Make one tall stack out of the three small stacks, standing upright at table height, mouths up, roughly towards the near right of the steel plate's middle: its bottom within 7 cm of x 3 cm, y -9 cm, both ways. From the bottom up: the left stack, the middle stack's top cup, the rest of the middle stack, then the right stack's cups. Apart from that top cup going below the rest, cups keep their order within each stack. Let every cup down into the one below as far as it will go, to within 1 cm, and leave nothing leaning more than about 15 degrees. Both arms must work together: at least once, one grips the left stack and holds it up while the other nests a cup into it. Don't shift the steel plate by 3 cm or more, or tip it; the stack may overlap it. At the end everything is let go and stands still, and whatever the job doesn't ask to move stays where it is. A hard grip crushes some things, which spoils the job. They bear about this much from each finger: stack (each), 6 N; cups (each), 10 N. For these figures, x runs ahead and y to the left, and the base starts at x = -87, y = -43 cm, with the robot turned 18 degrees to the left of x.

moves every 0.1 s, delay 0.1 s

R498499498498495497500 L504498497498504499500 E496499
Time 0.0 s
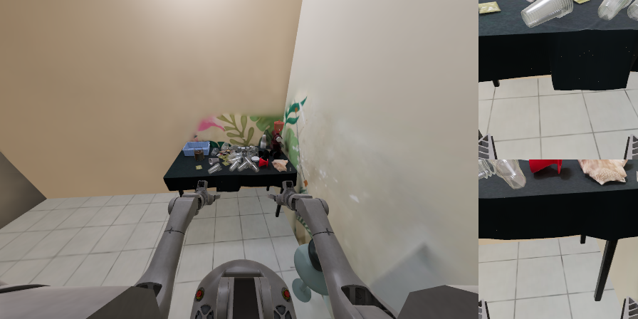C530 R565660409500564577600501499119e554604262 L453662408502563578600498498118e438603263 E500530

R497496495497490494500 L509494493496507498500
R498493493496483490500 L511491492496509498500
R498491491494478487500 L512490492496510498500
R502490490493476485500 L510490492495510498500
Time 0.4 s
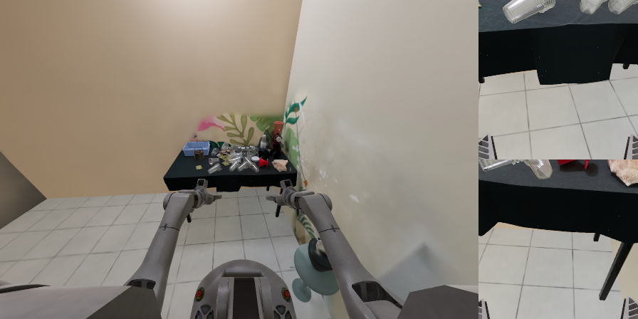C530 R561659406491568573598493518119e564604263 L456660405512566574599495488118e434602265 E500530

R504488491494476484500 L510490492495510498500
R506487492495476484500 L510490492495510499500
R506486493494477484500 L510490492495510499500
R506485494495477484500 L510489492495510498500
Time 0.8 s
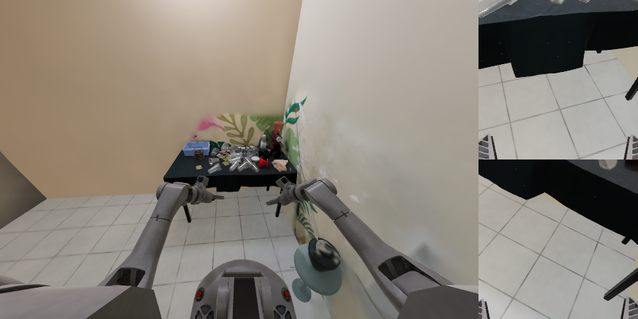C530 R556657399480579558578477558119e587597272 L462656401525571565596491473118e425597270 E500530

R506482496496476485500 L509489492496510498500
R504481496497475485500 L508490491495510498500
R503480497499475485500 L509491490495510499500
R501479497500475486460 L508489491495509500500
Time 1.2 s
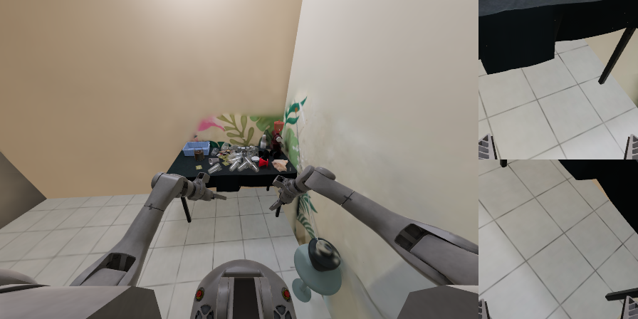C530 R554654394479587545551470581119e601586280 L466652397535574557591486461118e418592276 E500530

R499480495500474487460 L509489490495509500500
R498481494500474488467 L510488489495509500500
R496482492500473488490 L510488487494510501500
R495483491501473488500 L510487486494510502460e469458522
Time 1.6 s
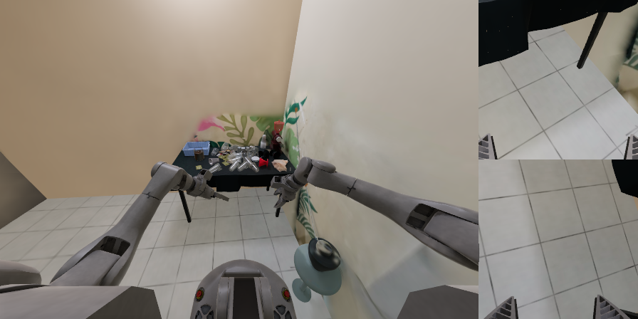C530 R552650388480592535512467594067e609576285 L472649392544578545584482450118e412584282 E500530

R494484490502473488500 L501486489496507505460
R494486488503472489500 L498484489497506506466
R494486487503472490500e514476505 L500484489497507507490
R495487485503472490500e514475505 L501484489497506508495
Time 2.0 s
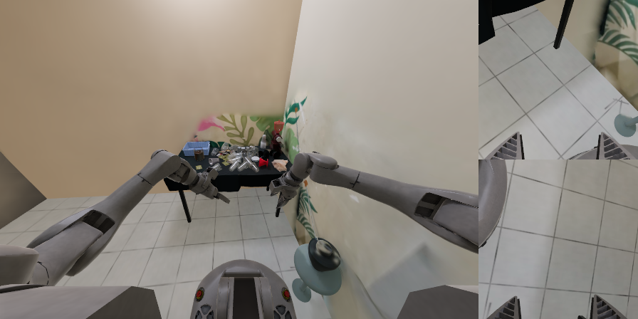C530 R549646381483594529469467589064e613569287 L479645383545583532578481440066e403568291 E500530

R495481491504472491500 L501482490498505508500
R495485488504472490500 L501481490499504509500
R494488484503472490500 L504482488499504509500
R494489484502474491500e506482506 L505481489499504510500
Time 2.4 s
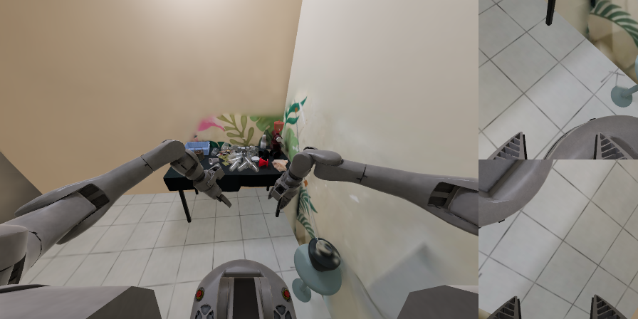C530 R546641374485595526433470568064e616561289 L482641375538589524575486435063e401552300 E500530

R495490487502476492500e505481507 L506481488500504510500e509465521
R496486497504482494500 L507480491500504509500
R496490497503487496500 L510480490500504509500
R499497497501493498500 L509484487500504509500
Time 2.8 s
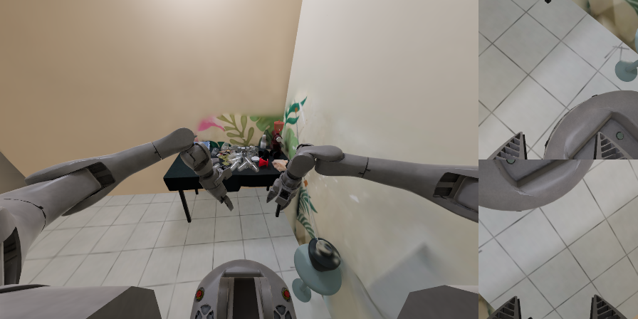C530 R544638368487596525413477544064e618556290 L485636367526595519572494431063e405540308 E500530

L509486489500503508500
Re502491503 L507489497500501503500e509476510
Re502491503 L504492505e503484504
R500493506 L501494508
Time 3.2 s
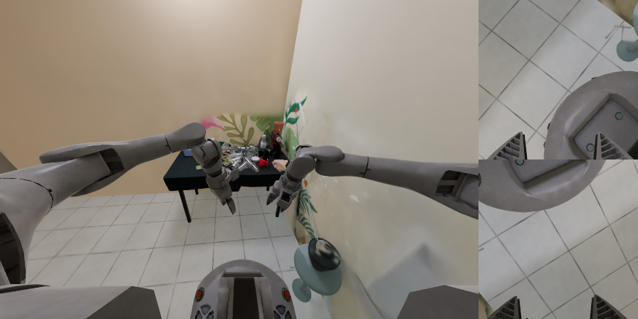C530 R545639367487596524411478540064e618555291 L488633362519597516570498428063e410533313 E500530

L500498503
R500502497
R500502498
R500502499
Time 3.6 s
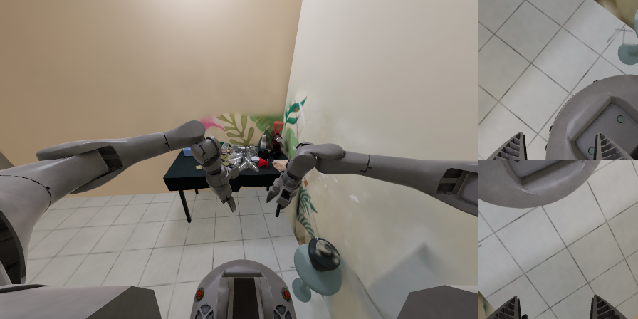C530 R544637368487596525411478540064e619554291 L488632363519597517570499428063e410531313 E500530

hold
hold
hold
B505501500
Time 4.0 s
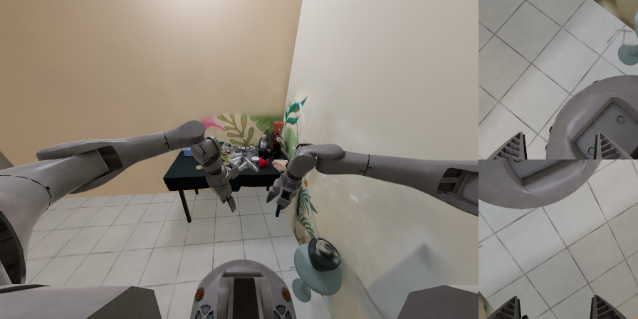C530 R544638368487596525411478540064e619554291 L488632363519597517570499428063e410531314 E500530

B509503499
B514505498
B518506498
B520507498
B521507498
B521508498
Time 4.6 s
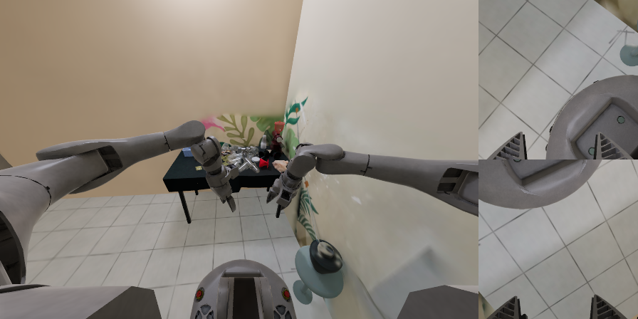C530 R541636367487596525412478541064e615552290 L485630363519597517569499428063e406529314 E500530

B521508498
B520508498
B520508498
B520508498
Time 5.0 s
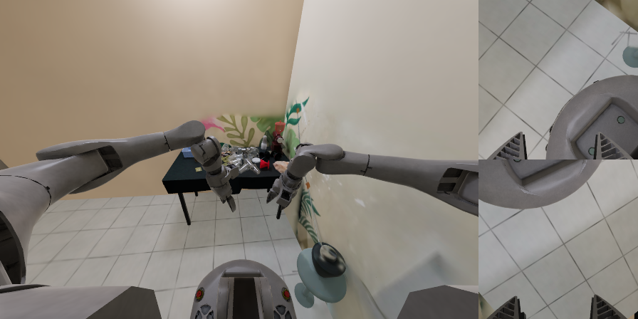C531 R545638368487596525411478540064e620554292 L489632363519597517570499429063e411532313 E500530

B521508498
B521507498
B521507497
B521507497
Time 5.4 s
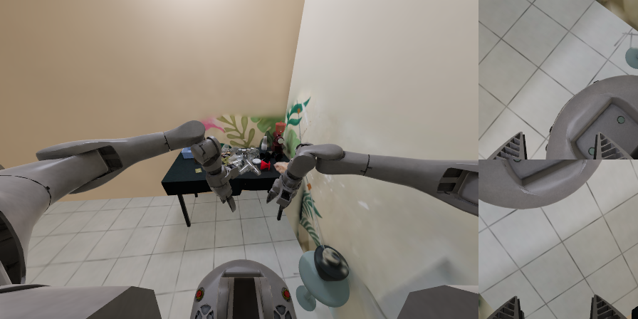C530 R543636368487596525411478541064e617552291 L486630364519597517569499428063e408529315 E500530

B521508498
B521508498
B521508498
B520508498
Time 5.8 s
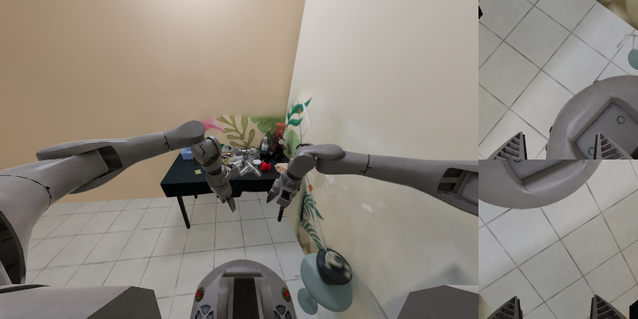C529 R545635372487596525412478541064e619551294 L488630367519597517569499428063e410529318 E500530

B520508497
B520508497
B521508498
B521508498
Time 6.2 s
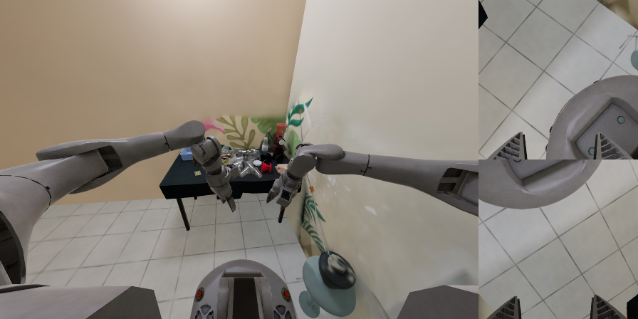C530 R544636369487596525411478539064e619552293 L488630364519597517570499429063e411529314 E500530

B521508498
B521507497
B521507497
B521507498
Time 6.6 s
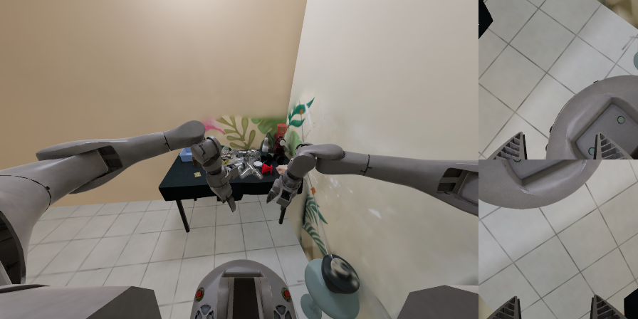C531 R547636370487596525411478540064e621552294 L490630365519597517570499429063e413530315 E500530

B521508498
B520508498
B520508498
B520508498
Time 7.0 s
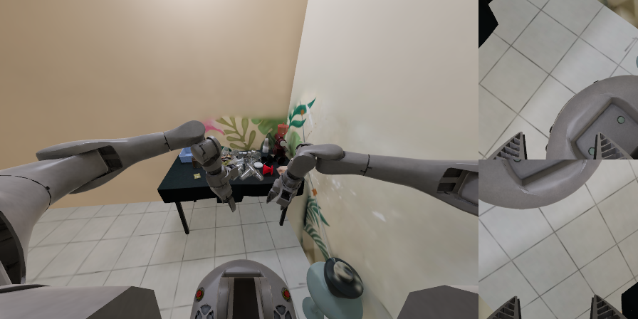C531 R544638367487596525411478541064e618554290 L488632363519597517570499428063e410531313 E500530

B521508497
B521508497
B521508498
B521508498
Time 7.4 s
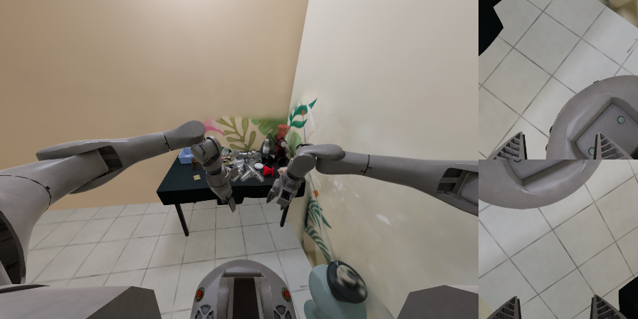C530 R545637370487596525411478540064e620553293 L489631365519597517570499429063e411531315 E500530

B521508498
B521507498
B521507497
B520507497
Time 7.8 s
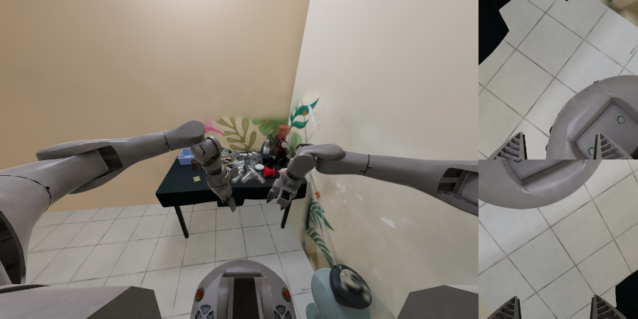C530 R545637370487596525411478540064e619553294 L488631365519597517570499428063e410530316 E500530

B520508497
B520508498
B521508498
B521508498
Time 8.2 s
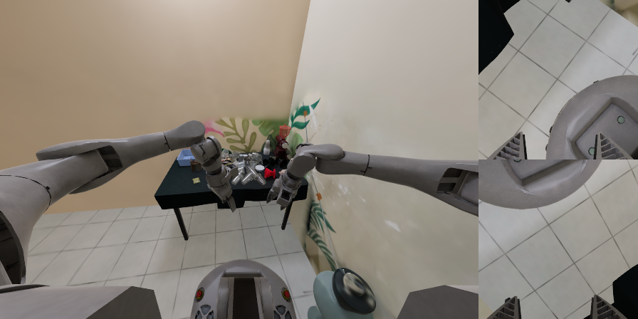C530 R542632374487596525411478540064e616548297 L486627369519597517570499428063e408526320 E500530

B521508498
B521508497
B521508497
B521508498
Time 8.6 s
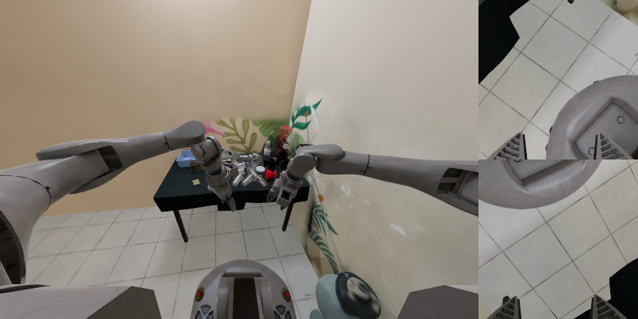C530 R548637369487596525411478540064e622553292 L491631364519597517570499428063e413531315 E500530

B521508498
B520508498
B520508498
B520507498
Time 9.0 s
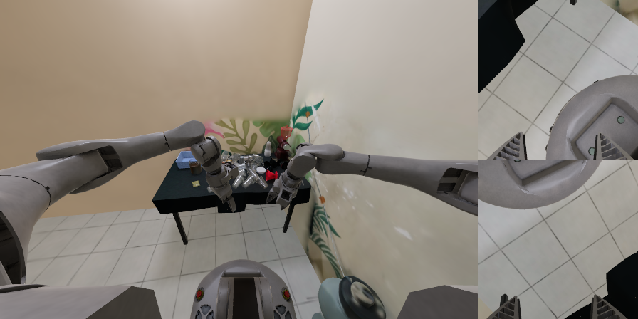C530 R544634372487596525411478540064e618550295 L488628367519597517570499428063e410527318 E500530

B520507497
B521507497
B521508498
B521508498
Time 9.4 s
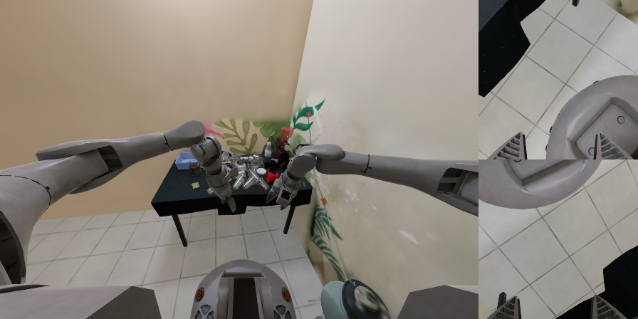C530 R544637371487596525411478540064e618553295 L487631366519597517570499428063e410530317 E500530

B521508498
B521508497
B521508497
B521508498
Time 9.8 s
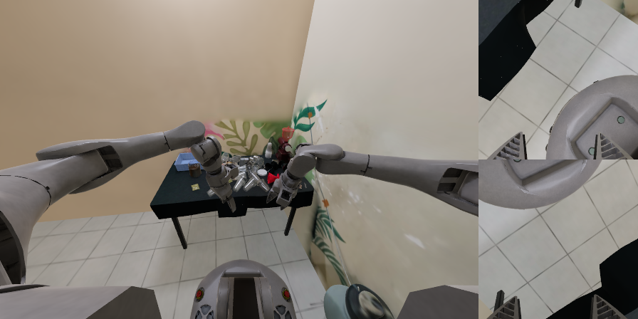C530 R542637369487596525411478540064e617553293 L485631364519597517570499429063e408530314 E500530

B521508498
B520508498
B520508498
B520508498
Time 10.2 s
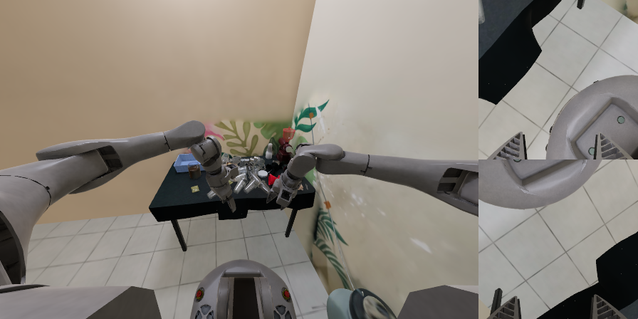C530 R548637370487596525411478541064e621553293 L491632365519597517570499428063e413531316 E500530

B520508497
B521508497
B521507497
B521507498
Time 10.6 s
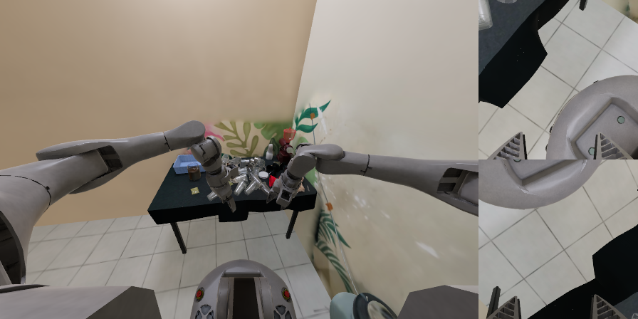C531 R542635367487596525411478540064e617551290 L486629362519597517570499428063e408529313 E500530

B521508498
B521508498
B521508498
B521508498
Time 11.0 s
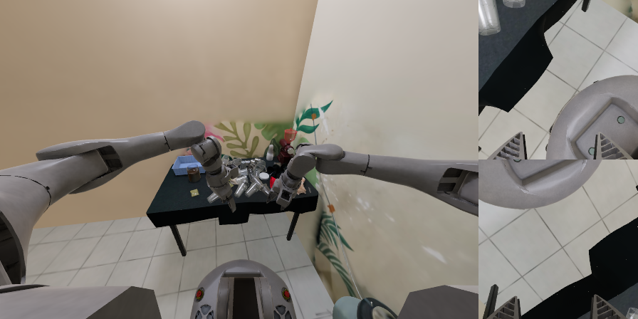C530 R544637372487596525411478540064e618553295 L487631366519597517570499429063e410531316 E500530

B520508497
B520508497
B520508498
B520508498
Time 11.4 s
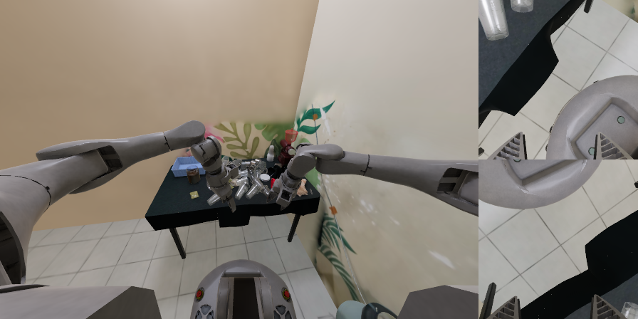C530 R545637369487596525411478540064e619553292 L488631364519597517570499428063e410531314 E500530

B521508498
B521508497
B521508497
B521507498
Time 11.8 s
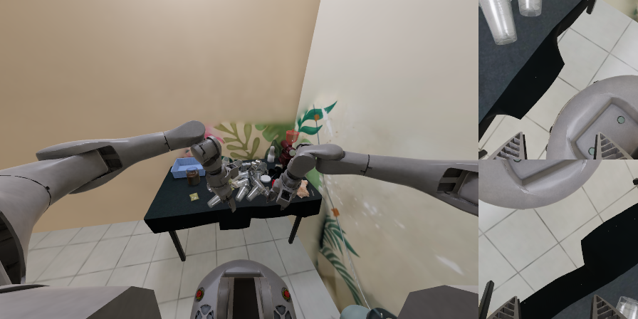C530 R545637371487596525411478540064e620553295 L488631366519597517570499429063e411531315 E500530

B521507498
B521507498
B521508498
B520508498
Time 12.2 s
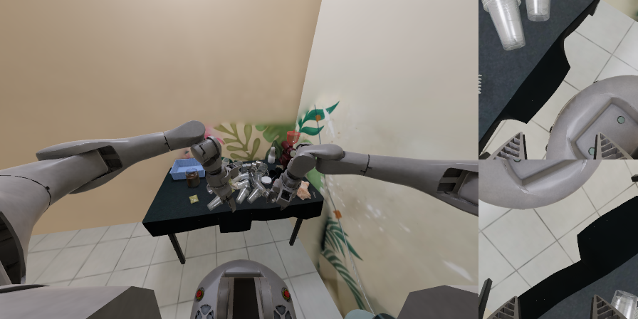C530 R542634373487596525411478540064e616550296 L485628368519597517570499429063e407528318 E500530

B520508497
B520508497
B520508498
B521508498
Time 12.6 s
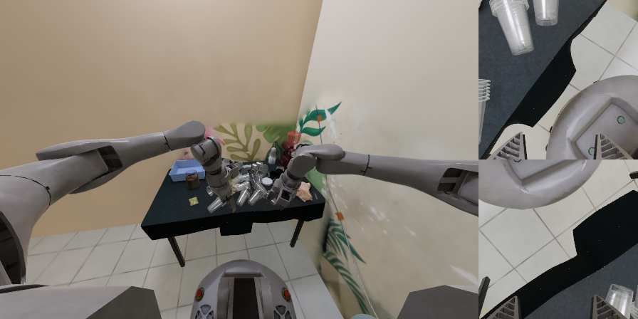C531 R543637370487596525411478539064e618553294 L487631364519597517571499429063e410531314 E500530

B521508498
B521508498
B521508497
B521508497
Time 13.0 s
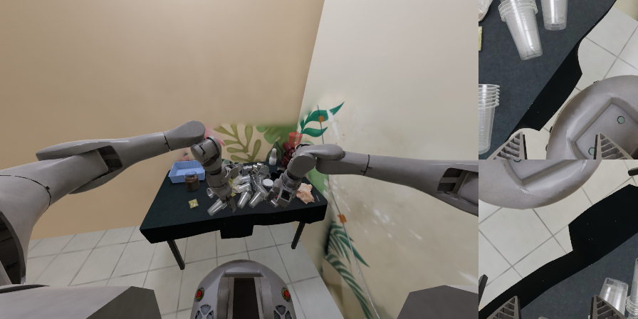C530 R544637369487596525412478541064e618553292 L488631365519597517569499428063e410530316 E500530

B521508497
B521508498
B520508498
B520508498
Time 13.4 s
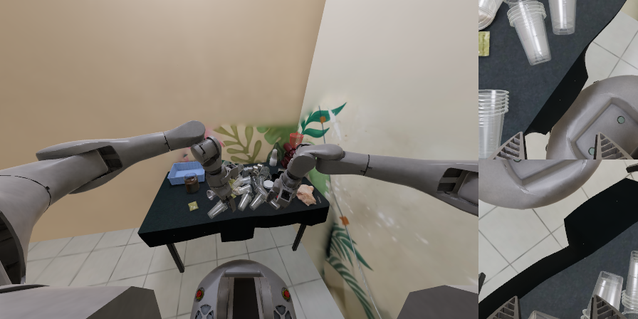C530 R546634371487596525411478540064e620550294 L489628366519597517570499429063e412528316 E500530

B520508498
B520508498
B521508497
B521508497
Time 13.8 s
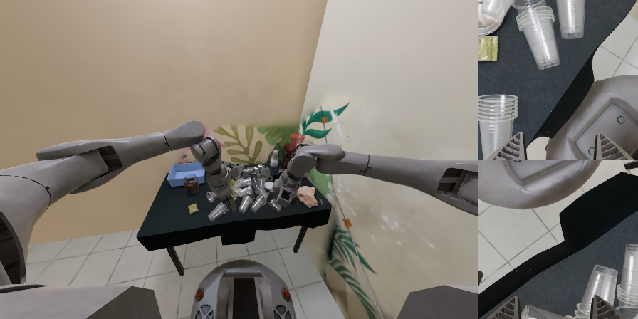C531 R541641366487596525411478540064e614557289 L484635362519597517570499428063e406534312 E500530

B521508498
B521508498
B521508498
B520507498
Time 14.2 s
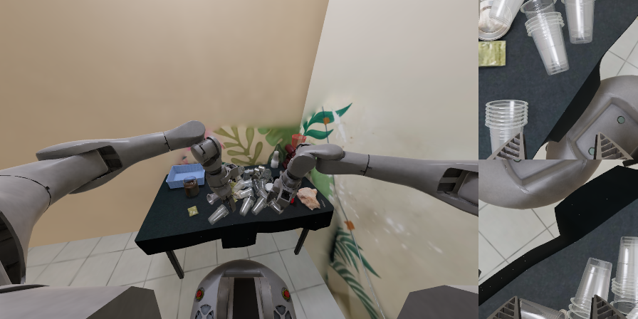C530 R545636368487596525411478540064e620552292 L489631363519597517570499428063e411530314 E500530

B520507497
B520507497
B520508498
B521508498
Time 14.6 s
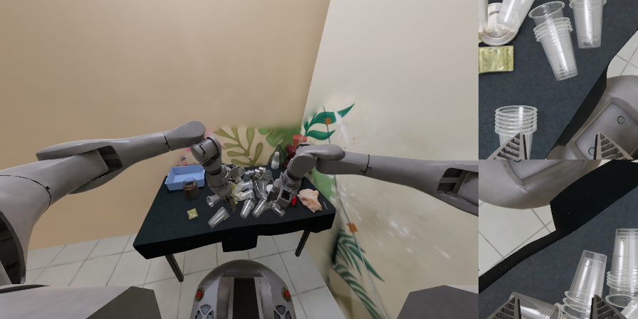C530 R544638370487596525411478540064e618554293 L487632365519597517570499428063e410531315 E500530

B521508498
B521508497
B521508497
B521508498
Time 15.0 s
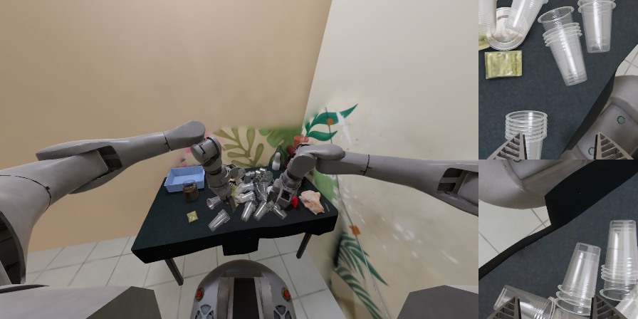C530 R544639370487596525411478540064e618555293 L487633365519597517570499428063e409532316 E500530

B521508498
B521508498
B520508498
B520508497
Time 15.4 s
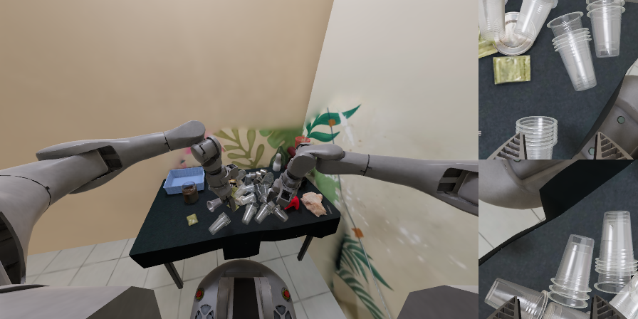C530 R543635368487596525411478540064e618551291 L487629363519597517570499428063e409529314 E500530

B520508497
B520508498
B521508498
B516506498
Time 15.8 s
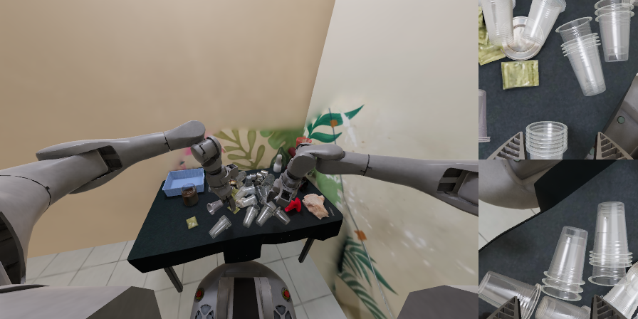C530 R545643371487596525411478540064e619559294 L488637366519597517570499429063e411537316 E500530

B511505499
B507503499
hold
hold
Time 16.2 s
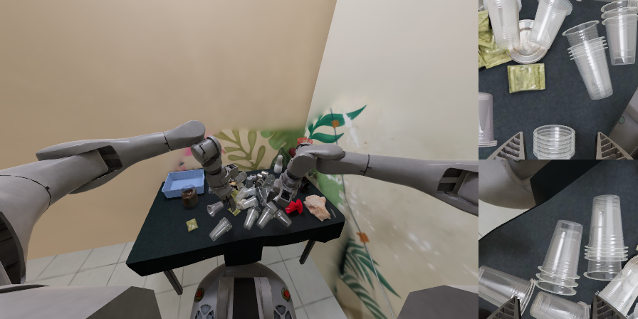C530 R545638366487596525412478541064e619554288 L488633361519597517569499428063e410532312 E500530

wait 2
L495509496499501502500
L489517493498501503500
L481529486496501504500
L476538481495500505500e498501499
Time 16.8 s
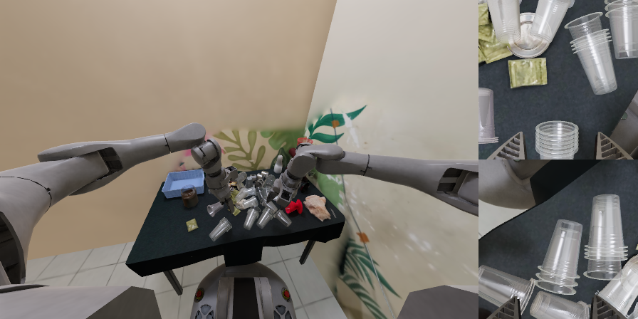C530 R544635373487596525411478540064e619551296 L485633367517597516570500428063e410529318 E500530

L476538480495500505500e500497501
L483524493498500504500
L487518495498500503500
L490516493
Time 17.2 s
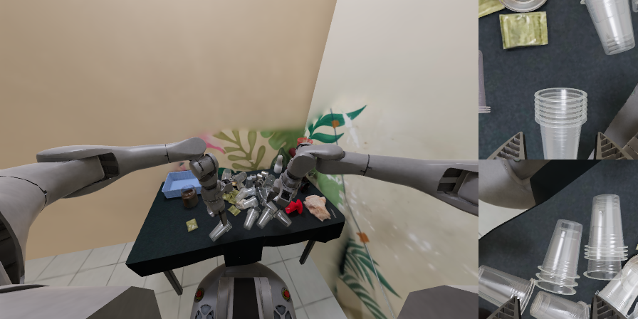C530 R544635373487596525411478540064e619551296 L477646360510599510569500428063e410530318 E500530

L494510493e501495502
L497504495e503492503
L502495507
L501498504
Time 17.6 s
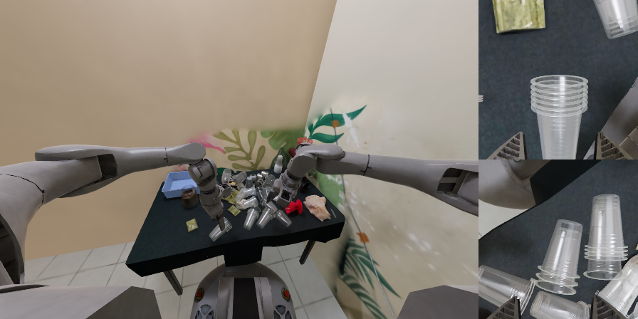C530 R544635373487596525411478540064e619551296 L474650358509599508569499428063e410530318 E500530

hold
hold
L501512502
L502524502
L503528498e510506506
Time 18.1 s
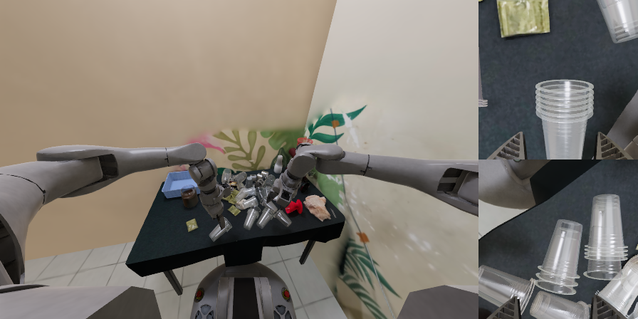C530 R544635373487596525411478540064e619551296 L474652360509599509569501428063e411530318 E500530

L503527497e511503506
L503517506
L502517504
L501516499
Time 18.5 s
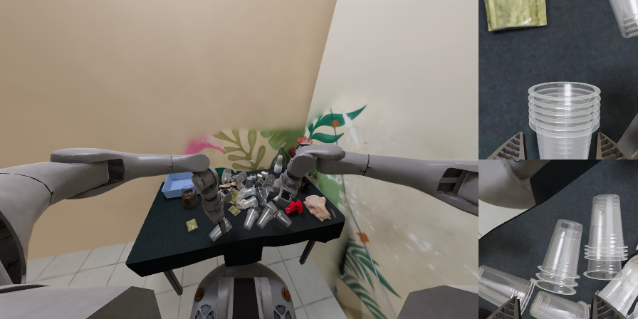C530 R544635373487596525411478540064e619551296 L475661360509599509569500428063e414532320 E500530

L502512497e508499505
L501507497e506496504
L503498504
L502499500
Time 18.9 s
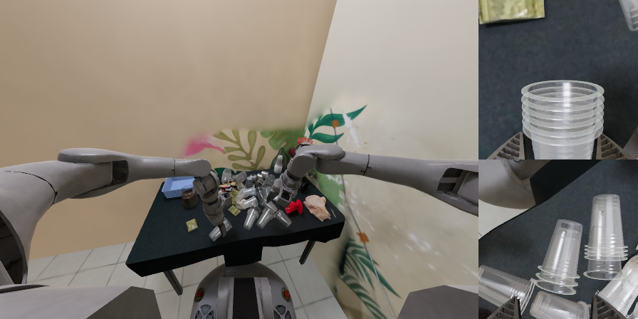C530 R544635373487596525411478540064e619551296 L475666360509599509569500428063e416533321 E500530

L501500498
L501500498
L501500498
L501500498
hold
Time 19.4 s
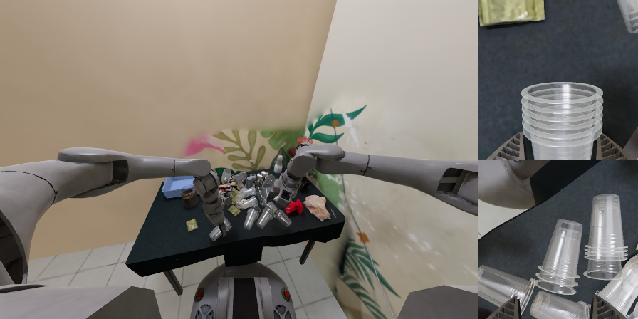C530 R544635373487596525411478540064e619551296 L475665360509599509569500428063e416533321 E500530

hold
hold
L500500500500500501492
L500500500500500501492
hold
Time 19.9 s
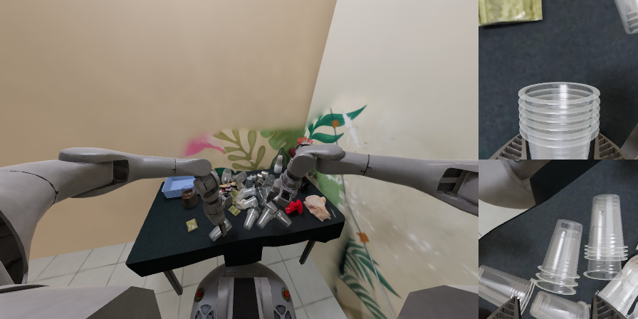C530 R544635373487596525411478540064e619551296 L476665359509599509569500428058e416533321 E500530

hold
hold
hold
hold
hold
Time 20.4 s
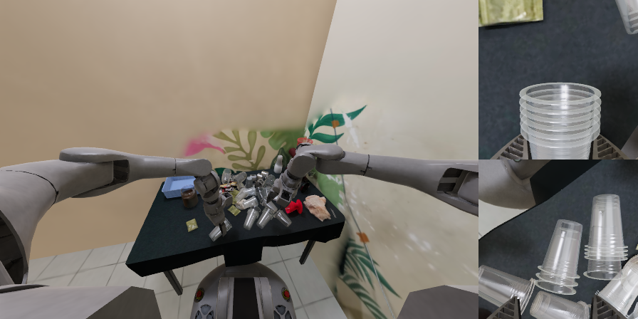C530 R544635373487596525411478540064e619551296 L476665360509599509569500428056e415532321 E500530

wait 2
L501488502501500497500
L502476504503499494500
L505463510506496489500
L508457514508494484500
Re502490503 L508465516511493479500
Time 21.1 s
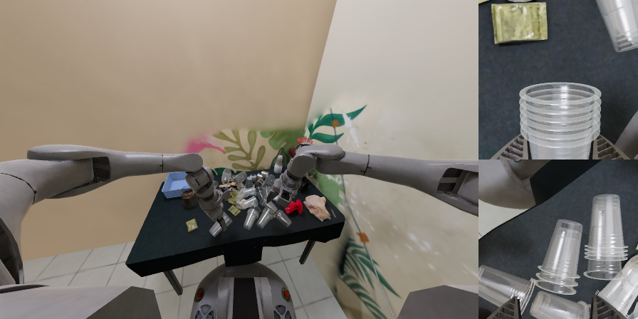C530 R544635373487596525411478540064e619550296 L478652361522596515572495430056e404529312 E500530

Re502488504 L506476520513492477500
R500493506 L506486515512492476500
L506490515512492476500
R500502498 L506493514513491476500
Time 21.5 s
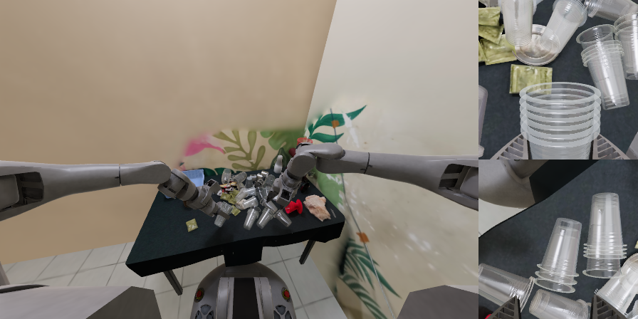C530 R544634373487596525411477540064e619548297 L481645369546582533574484435056e390529297 E500530

R500502498 L506495513513491476500
R491508503498501498500e490493517 L507496512512492475500
R481513509497501496500e478495529 L506497514512492475500
R465515523498502493500 L506498513513492476500
